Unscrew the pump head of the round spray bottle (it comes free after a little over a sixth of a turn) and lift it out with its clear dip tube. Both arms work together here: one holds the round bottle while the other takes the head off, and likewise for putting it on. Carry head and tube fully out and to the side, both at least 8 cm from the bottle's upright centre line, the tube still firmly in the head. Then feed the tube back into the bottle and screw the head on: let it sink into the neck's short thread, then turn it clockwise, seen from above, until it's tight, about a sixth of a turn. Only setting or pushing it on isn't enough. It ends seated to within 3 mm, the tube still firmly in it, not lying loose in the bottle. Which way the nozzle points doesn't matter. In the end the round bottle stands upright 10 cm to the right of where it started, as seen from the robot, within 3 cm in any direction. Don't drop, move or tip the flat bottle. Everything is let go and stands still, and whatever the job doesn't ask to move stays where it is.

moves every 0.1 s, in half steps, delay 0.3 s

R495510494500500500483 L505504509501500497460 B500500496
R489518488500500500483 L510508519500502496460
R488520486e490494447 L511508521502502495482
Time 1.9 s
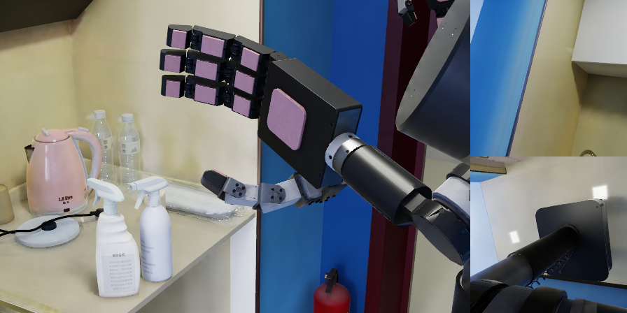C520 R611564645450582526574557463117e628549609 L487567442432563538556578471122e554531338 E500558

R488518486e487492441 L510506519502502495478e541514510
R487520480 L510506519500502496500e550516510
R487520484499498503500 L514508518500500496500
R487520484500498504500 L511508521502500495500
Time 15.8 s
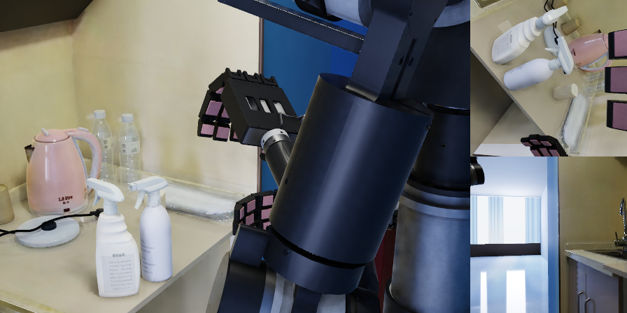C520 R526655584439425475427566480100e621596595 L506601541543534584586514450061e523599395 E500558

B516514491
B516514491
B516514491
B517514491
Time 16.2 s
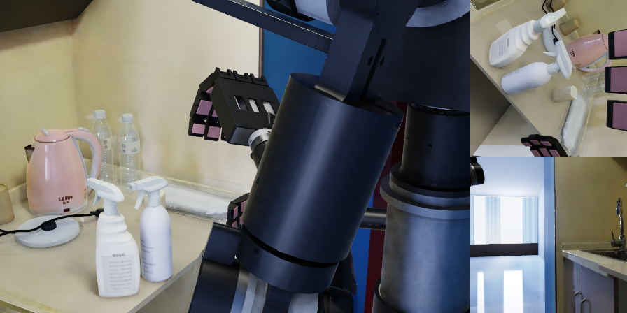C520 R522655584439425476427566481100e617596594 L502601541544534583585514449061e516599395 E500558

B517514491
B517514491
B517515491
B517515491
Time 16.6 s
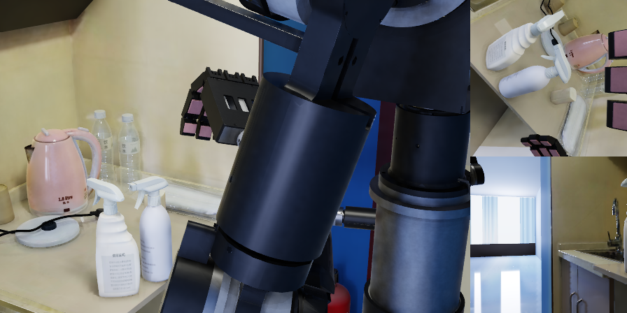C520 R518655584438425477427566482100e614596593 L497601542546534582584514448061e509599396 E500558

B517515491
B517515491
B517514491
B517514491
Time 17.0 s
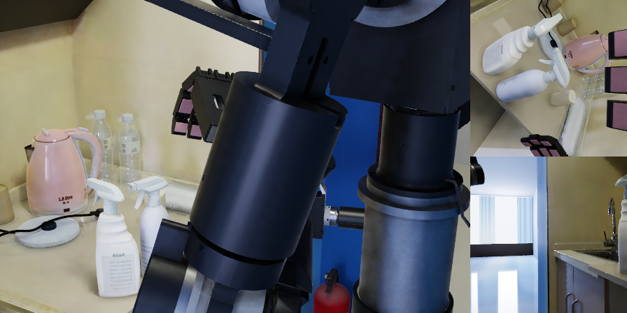C520 R514655585438425478426566483100e610596592 L493601543547534582583514446061e503599396 E500558

B517514491
B517514491
B517515491
B517515491
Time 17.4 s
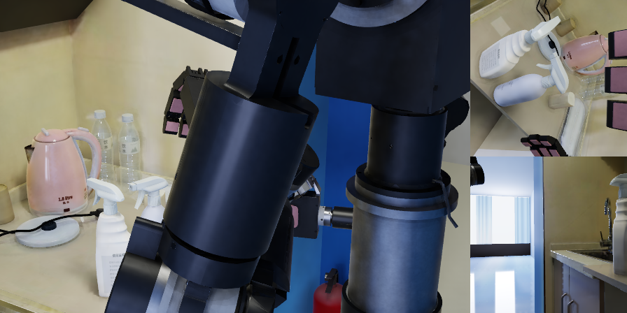C520 R511655586438425479426566484100e607596591 L489601544548534581582514445061e497599397 E500558

B516515491
B516515491
B516514491
B517514491
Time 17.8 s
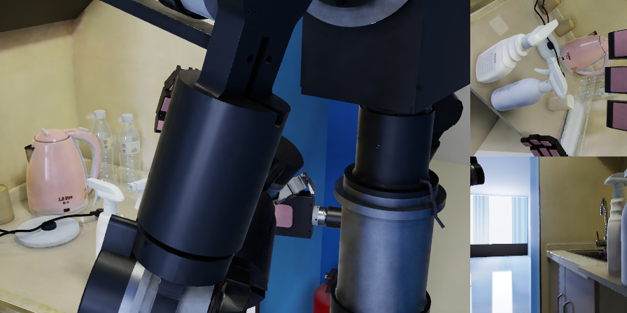C520 R508655586437425480426566485100e604596591 L485601545549534580582514444061e491599398 E500558

B517514491
B517514491
B517515491
B517515491
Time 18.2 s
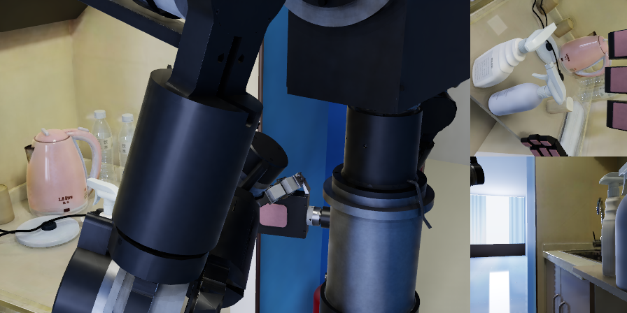C520 R504655587437425481426566486100e600596590 L481601546550534579581514443061e484599399 E500558

B517515491
B517515491
B517514491
B516514491
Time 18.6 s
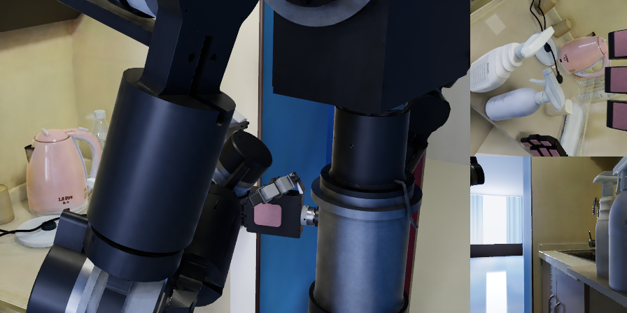C520 R500655588437425482426566487100e596596589 L476601547552534579580514442061e478599400 E500558

B516514491
B516514491
B517515491
B517515491
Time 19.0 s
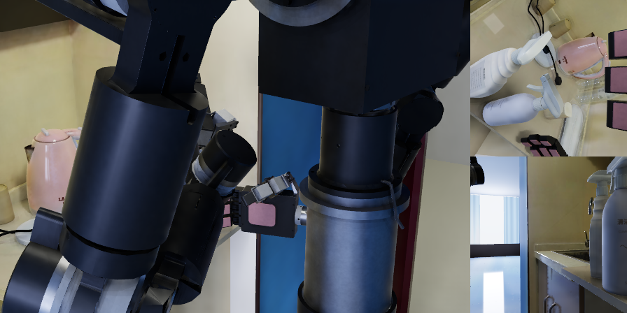C520 R497655588436425483425566488100e593596589 L473601548553534578579514441061e472599401 E500558

B517515491
B517515491
B517515491
B517514491
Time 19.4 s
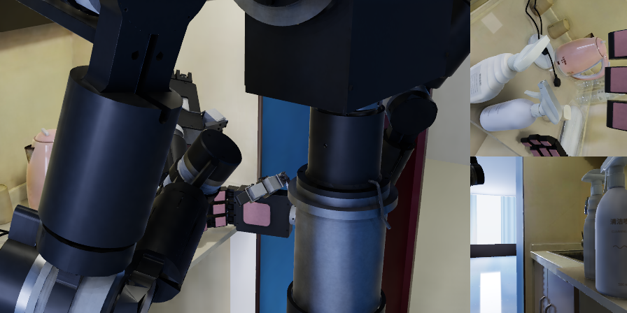C520 R493655589436425484425566490100e589596588 L468601550554534577578514439061e465599402 E500558

B516514491
B513511493
B509508495
B505505497
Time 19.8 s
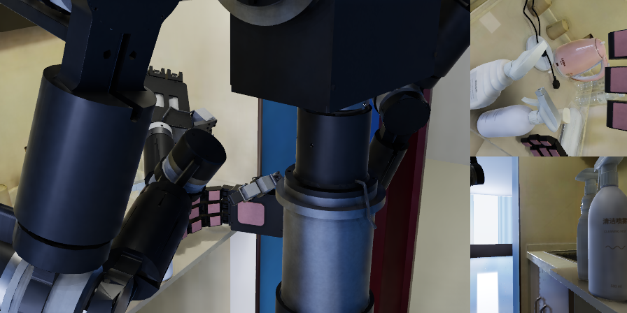C520 R490655590436425485425566491100e586596587 L464601551555534576577514438061e459599404 E500558

hold
hold
hold
hold
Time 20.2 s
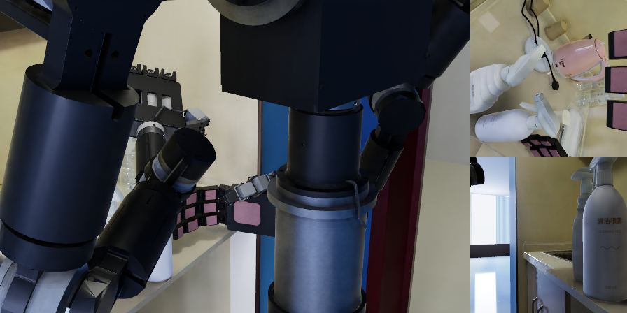C520 R488655591436425485425566491100e584596587 L462601552556534576577514437061e456599405 E500558

R492504500 L498508510
R483506496 L495516518496502498500
R480504496500498500500 L496518520
R480504496 L494516520497502500500
R479504498500496500500 L495518521496502498500
R479502498 L495518521496502498500
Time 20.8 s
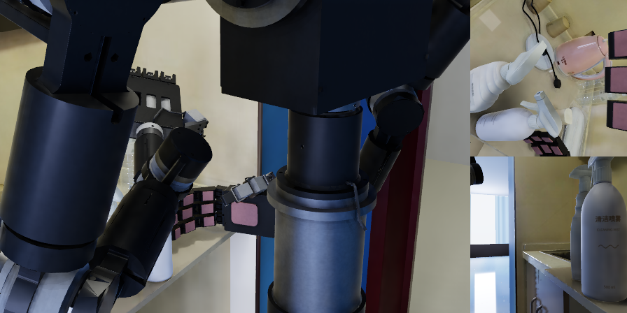C520 R485655591436425485425566491100e583597587 L461603554557535575576513436061e456600407 E500558

R479502498501496501500 L496516520
R480504496501494501500 L495516521497502500500e511518517
R482506498500494500500 L495520521496504498500
R482504498 L494516520496502498500
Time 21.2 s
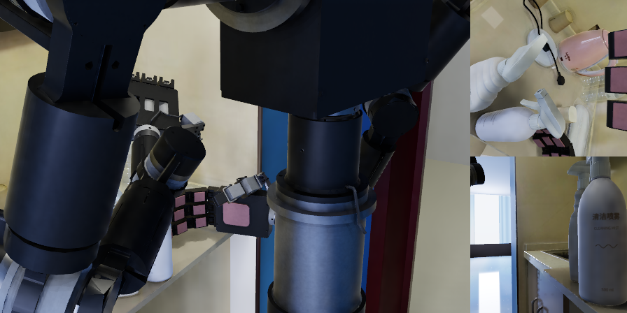C520 R481656590436425484426566489100e580597588 L460607559558537573575510435061e456602411 E500558

R483508496500494500500 L494518520496502498500
R483508496500492500500 L496518520
R483508496500494500500 L495518521497502500500
R485506495500494500500 L495518521496502498500
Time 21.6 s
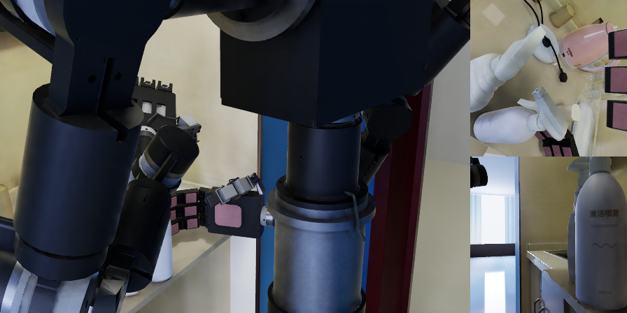C520 R477657589437425481426566486100e578599589 L459611563560538570574507433061e458605415 E500558

R485506495501492501500 L494516520496502498500
R485508495501492501500 L496520520
R490504498 L497510511
R492506497500496500500 L497510511497502500500
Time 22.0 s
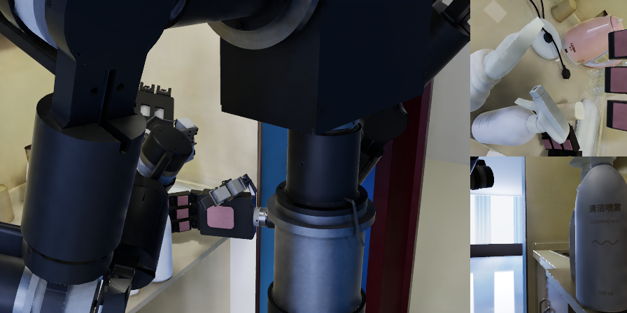C520 R474658589438425478427566482100e576601590 L458614568562540568572505431061e459608420 E500558

R489506494500494500500 L498514515
R492504497500494500500 L497510511499502499500
R493502495499494501500 L497508511
R492506494500494500500 L495512513497500500500
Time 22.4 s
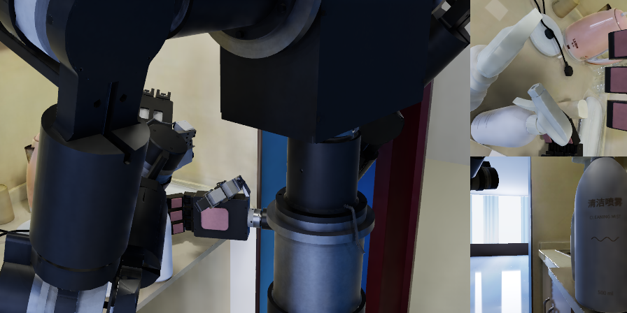C520 R471659588439425475428566479100e574603592 L458617571563541566572503430061e461610423 E500558

R492506494 L498512513e515506516
R496504498 L498508507
R497502497500496500500 L498506507497502500500
R496504496 L498508510
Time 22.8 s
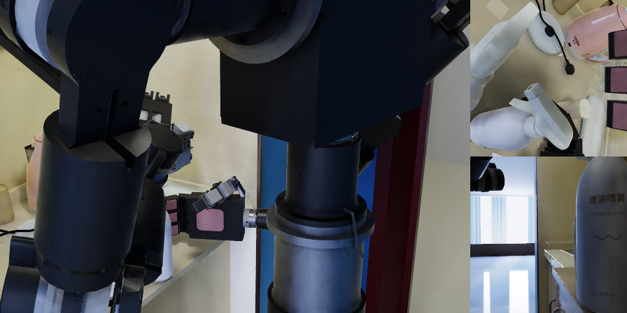C520 R470659587440425473428566476100e573604593 L457619573563542565571502429061e461611426 E500558

R493504495501496501500 L498506510
R494504497500496500500 L498508507
R497502497500496500500 L498508507499502499500
R497502497 L498506507
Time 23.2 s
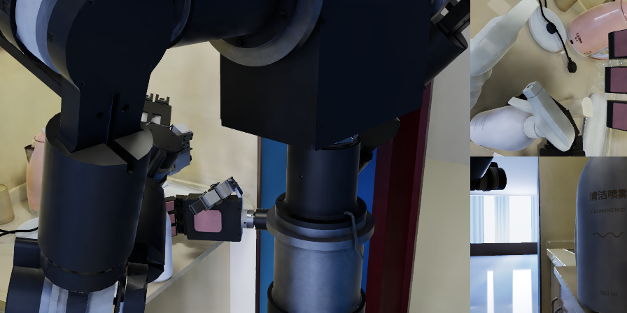C520 R469660586441425471429566475100e572605593 L457621575564543564570501429061e462612428 E500558

R496504496 L497506506
R496502496499496501500 L500506506e518508508
R497502497 L498506504497500500500
L501500504
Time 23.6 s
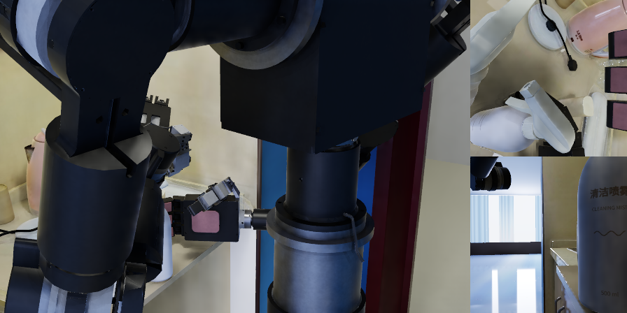C520 R468660585441425469430566473100e572606594 L457622577565543563570500428061e462613430 E500558

R499504499 L498504504e479506503
R497504497501498501500 L500504503e472508502
R497504497 L497506503500502506500
R499502499500498500500 L498504504
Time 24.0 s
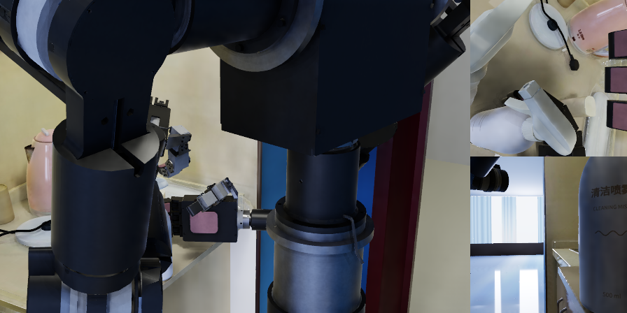C520 R467660585442425469430566472100e571606594 L456623578566542562570498428061e466613432 E500558

L498502504e510502505
R499502499 L500502503e513502505
R499502499499498501500 L503502503
R497502497 L500504503
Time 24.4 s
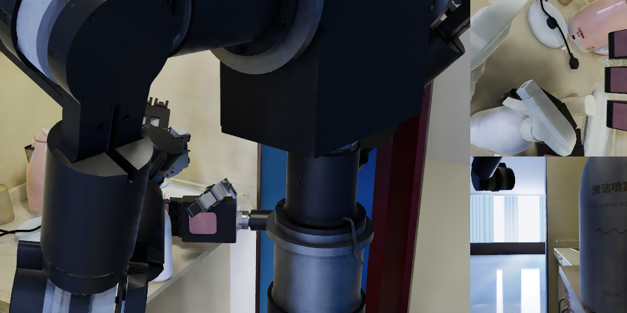C520 R467660584442425468431566471100e571607594 L456624578565544562569499428061e462614432 E500558

R497504497 L500506503
R499500499500498500500 L498504504499500501500
R499500499 L498504504
hold
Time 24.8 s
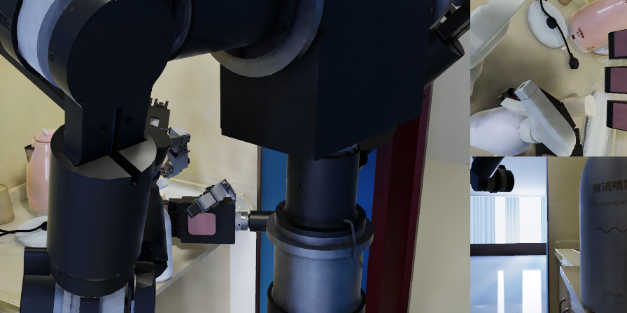C520 R467661584443425468430566470100e571608594 L456624579566543562569498428061e464615433 E500558

hold
hold
hold
L499512501
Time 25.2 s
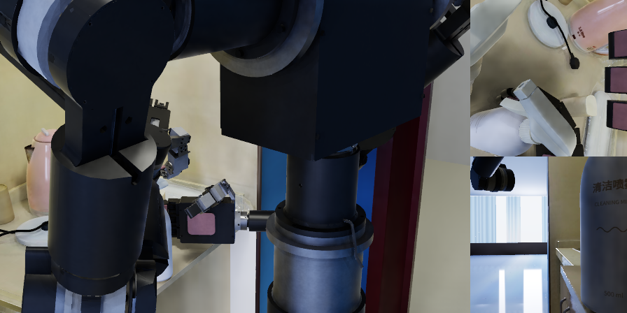C520 R466661584443425467431566470100e571608594 L456625580566544562569498428061e464615434 E500558

L499522501
L497522500
L497520503
L497518503503502500500e442500499
L499512501e453500499
L496512501
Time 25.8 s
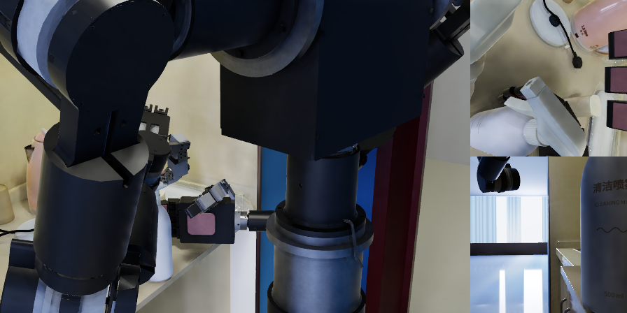C520 R466661583443425467431566470100e570608594 L456628580565544562569498428061e457615433 E500558

L499514501
L499514501
L499512501e467498503
L500512500e467496503
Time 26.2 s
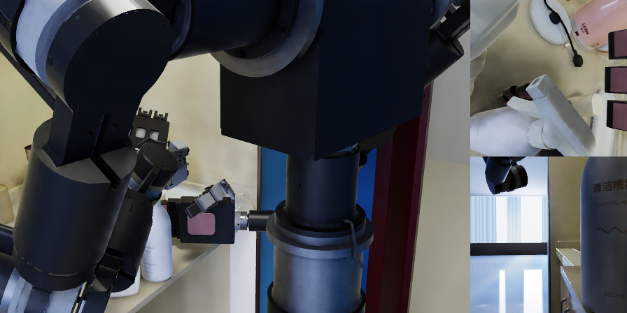C520 R466661584443425467431566470100e571608594 L455631580566543562569499427061e450615433 E500558

L500510500
L499510501
L499508501
L499506499
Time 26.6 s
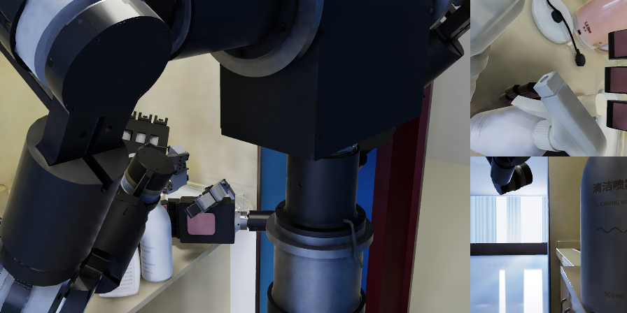C520 R466661583443425467431566470100e571608594 L455633581566543562569499427061e444614434 E500558

L499506499
L499508501
L499506501
L500504500
